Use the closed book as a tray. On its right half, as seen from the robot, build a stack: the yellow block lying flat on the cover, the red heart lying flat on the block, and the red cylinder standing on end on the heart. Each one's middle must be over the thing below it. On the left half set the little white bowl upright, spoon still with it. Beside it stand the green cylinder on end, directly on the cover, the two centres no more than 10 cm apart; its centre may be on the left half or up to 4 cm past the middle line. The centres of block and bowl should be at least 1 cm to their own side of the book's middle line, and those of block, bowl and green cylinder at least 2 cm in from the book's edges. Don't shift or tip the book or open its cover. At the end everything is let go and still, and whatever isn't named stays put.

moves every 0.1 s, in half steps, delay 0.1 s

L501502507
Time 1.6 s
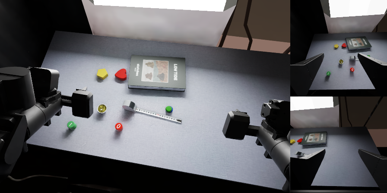C565 R571618293511566575599501484087 L449614311514562577598500483086

L503512525497500501500
L503524551
L506540576493500501500
L508554594493498501500
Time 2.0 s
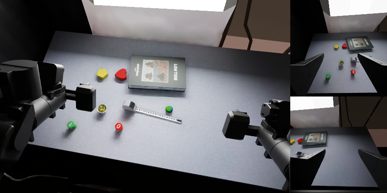C565 R571618293511566575599501485086 L449618318513564576599500483086

L507572606491498501500
L506588613491498501500
L504604612490500503500
L505618605490500503500
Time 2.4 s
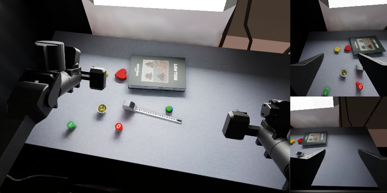C565 R571618293511566575599501485086 L450634339511569572599501484086

L503624594491500501500
L501624582491498501500
L501616567493498501500
L499602551495500502500
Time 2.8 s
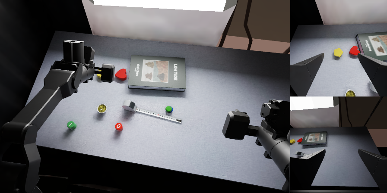C565 R571618293511566575599501485086 L451660356510574566599501484086

L499578534
L498546521498500499500
L499518508
hold
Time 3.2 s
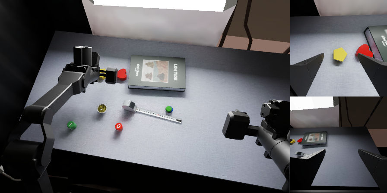C565 R571618293511566575599501485086 L451674362509576564599501484086

hold
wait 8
L500506504500498500481
L501514509500496500481
L499522508500496500493
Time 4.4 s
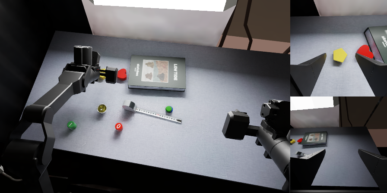C565 R571618293511566575599501485086 L451675363509576565599501485066

L500522506499498502508
L499520504
L500520504
L499520504
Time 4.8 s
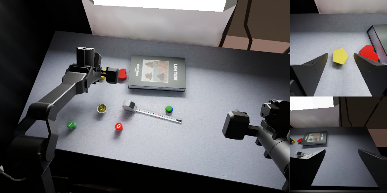C565 R571618293511566575599501485086 L451678364508576565599501486066

L499520502
L499520502
L500524500
L498516499498498499464
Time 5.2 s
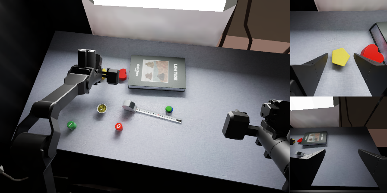C565 R571618293511566575599501485086 L451682365508576565599501486066

L499506497498498499464
L501504498498500499478
L500502500500500500489
L501502498500500500489
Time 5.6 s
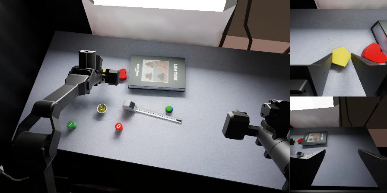C565 R571618293511566575599501485086 L451683365508576565599501487042

L499502497500500500489
L498492488
L499482480
L496474466
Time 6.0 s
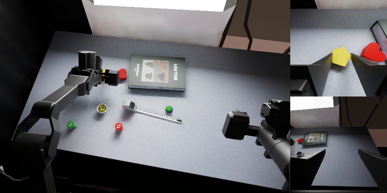C565 R571618293511566575599501485086 L451682364508576565599501487042

L496462462
L495460459
L495462459
L497478475
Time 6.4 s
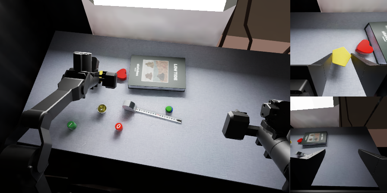C565 R571618293511566575599501485086 L450675356508576565599501487042

L499494491
hold
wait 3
L515498506500502500490
L558496517499510502490
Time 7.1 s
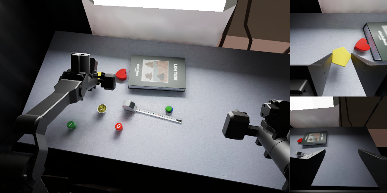C565 R571618293511566575599501485086 L450673355508576565599501487042

L614490529500520500490
L667486531500530500490
L698486522500534500490
L719488502500538500490
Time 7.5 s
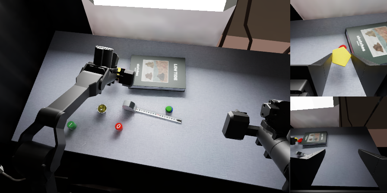C565 R571618293511566575599501485086 L475671359518576563596501472042

L717490482500536500490
L692494468500532500490
L653496463500526500490
L590498474500516500490
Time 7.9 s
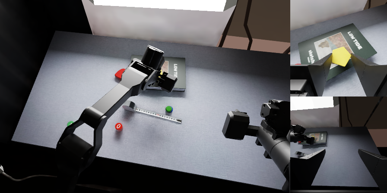C565 R571618293511566575599501485086 L516670355533576556586501449042

L535498488
L504500500
hold
hold
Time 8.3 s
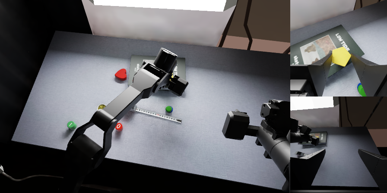C565 R571618293511566575599501485086 L523670353535576554584501445042

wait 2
L502504501
L501506503
L503508503
L503504503
L503504503
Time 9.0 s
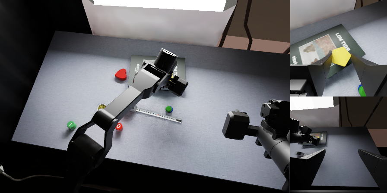C565 R571618293511566575599501485086 L524671353535576554584501445042

L500506504
L501508503
L501508503
L501508503
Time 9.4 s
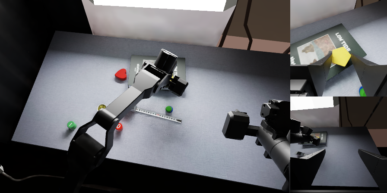C565 R571618293511566575599501485086 L524673354535576555584501445042

L504508501
L499508502
L500508500
L500510500
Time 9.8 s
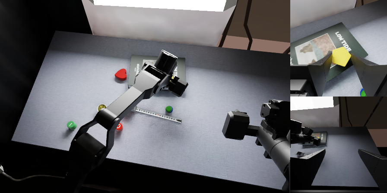C565 R571618293511566575599501485086 L524674354535576555584501445042

L499506502
L500510500
L500500500
L500500500
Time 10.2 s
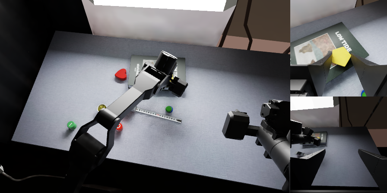C565 R571618293511566575599501485086 L524675354535576555584501445042

hold
hold
hold
L500502500500500500520
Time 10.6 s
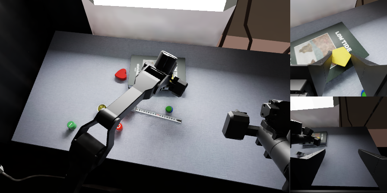C565 R571618293511566575599501485086 L524675354535576555584501445042

L500500500500500500520
L498504499500500500515
hold
hold
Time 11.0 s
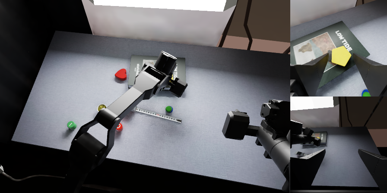C565 R571618293511566575599501485086 L524676354535576555584501445062

hold
hold
L502484501
L502470501
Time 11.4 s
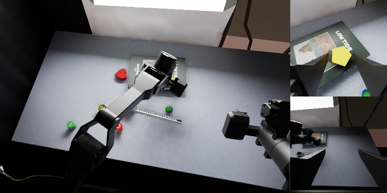C565 R571618293511566575599501485086 L524675354535576555584501445062

L480444503500496500500
L462424502500492500500
L471450503500494500500
L490484503
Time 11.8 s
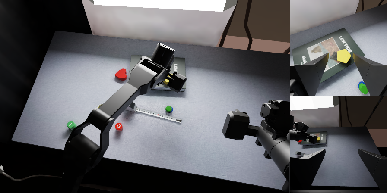C565 R571618293511566575599501485086 L520664355534576556585501448062

L503504497
hold
hold
hold
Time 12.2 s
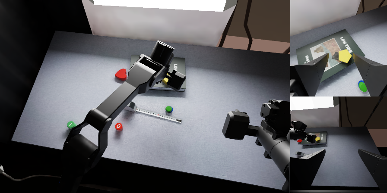C565 R571618293511566575599501485086 L520663355533576556585501448062

hold
L479506509500496500500
L425516526500484500500
L359530540500472500500
L311542540497462501500
L301540528500460500500
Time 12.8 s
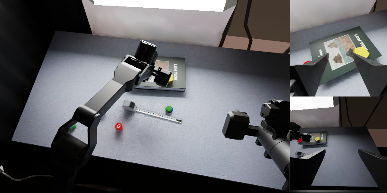C565 R571618293511566575599501485086 L501667360526576559591501459062

L327536508500466500500
L389524496500478500500
L457510495500490500500
L494500498
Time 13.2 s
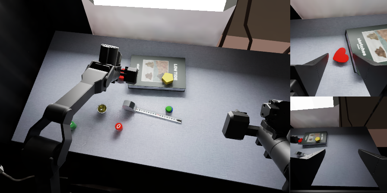C565 R571618293511566575599501485086 L471673362513576563598501479062

hold
hold
hold
hold
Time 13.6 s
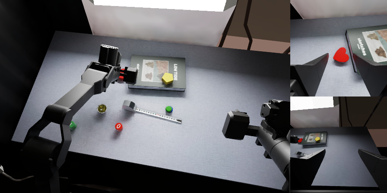C565 R571618293511566575599501485086 L471673362513576564598501479062

hold
hold
L500500500500502500460
L500500500500502500460
L502500501500500500465
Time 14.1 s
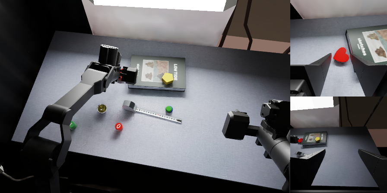C565 R571618293511566575599501485086 L471673362513576564598501479036

L500498500500500500486
L500500500500500500507
hold
hold
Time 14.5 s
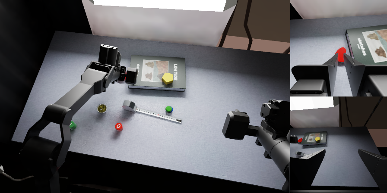C565 R571618293511566575599501485086 L471673362513576564598501479012

hold
L499504502
L500506504
L503510503
L500508504
L501506503
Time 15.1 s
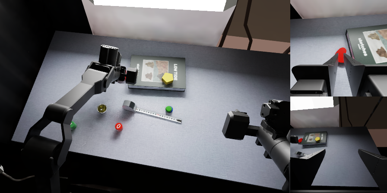C565 R571618293511566575599501485086 L471674362513576564598501479012

L501506503
L500508504
L500508504
L500508504
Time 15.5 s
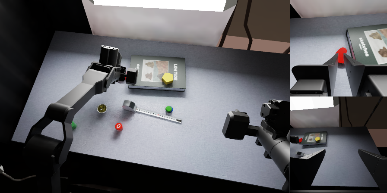C565 R571618293511566575599501485086 L471676363513576564598501479012

L499506502
L501506503
L501510503
L501510503
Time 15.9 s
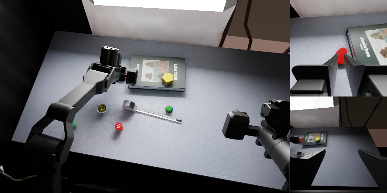C565 R571618293511566575599501485086 L471677363513576564598501479012

L501510503
L502508501
L500508500
L499508502
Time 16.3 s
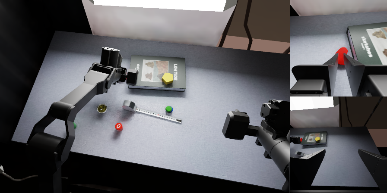C565 R571618293511566575599501485086 L471678364513576564598501479012

L502510501
L500512500
L498508499
L500508500
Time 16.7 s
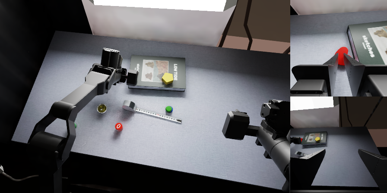C565 R571618293511566575599501485086 L471680364513576564598501479012

L500510500
L500506500
L501510498
L500512500
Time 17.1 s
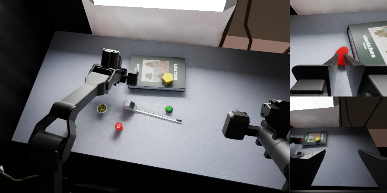C565 R571618293511566575599501485086 L472680364513575564598501480012

L500500500
L500500500
L502504501
L503504499
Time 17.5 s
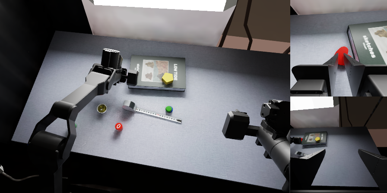C565 R571618293511566575599501485086 L472680365513576564598501479012

hold
L501506498
L501510498
L501514498
L490512498
L479508498
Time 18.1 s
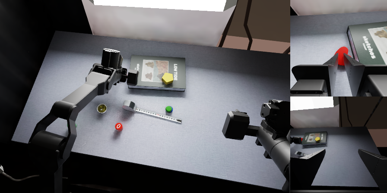C565 R571618293511566575599501485086 L472680365513575565598501479012

L471510497
L467510497
L480510496
L482510497
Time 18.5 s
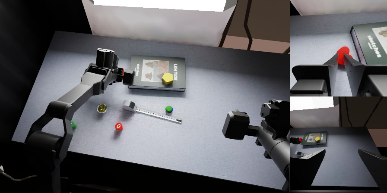C565 R571618293511566575599501485086 L468680365514575565598500479012

L477508497
L480508496
L488500493498498499500
L496486490500496500500
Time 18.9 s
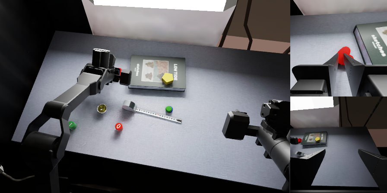C565 R571618293511566575599501485086 L465680365514575565598500479012

L500482483497492501540
L506478481497488501540
L506480479500486500540
L506482479501486498527
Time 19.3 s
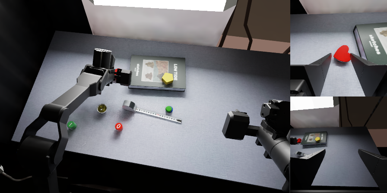C565 R571618293511566575599501485086 L465677362509576564599501485054

L503492486498492499514
L499496497
L500498500
L500498500
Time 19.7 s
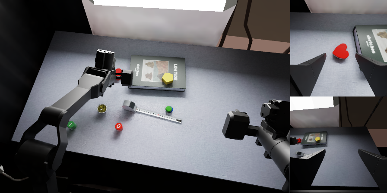C565 R571618293511566575599501485086 L465676359507576564599500490075

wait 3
L500506506502502501500
L500514511500504500500
L500516511
L503516510500504500500
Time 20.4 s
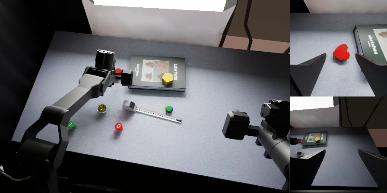C565 R571618293511566575599501485086 L465677361507576565599501489075

L501516509
L503514510
L502516505
L502516505
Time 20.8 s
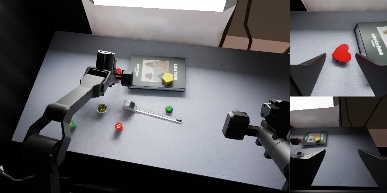C565 R571618293511566575599501485086 L465680362508576565599501487075

L501518503
L501520503
L502510501500500500463
L500502500500500500463
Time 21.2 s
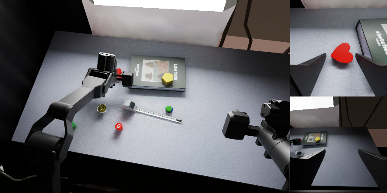C565 R571618293511566575599501485086 L466684363508576565599501487068

L500500500500500500477
L502498501500500500489
L502498501500500500489
L502500501501500498489
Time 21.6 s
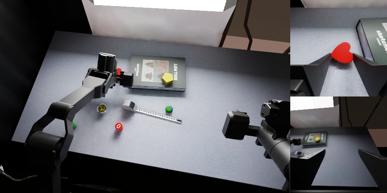C565 R571618293511566575599501485086 L466684363508576564599501487049

L500486500
L499472497
L512448496500504500490
L526432495500506500490
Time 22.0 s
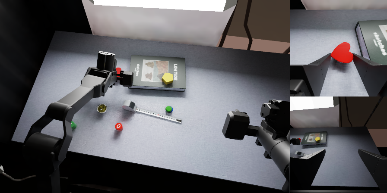C565 R571618293511566575599501485086 L466681363508576564599501487049

L549434492500510500490
L561440488500514500490
L540468492500510500490
L512490496
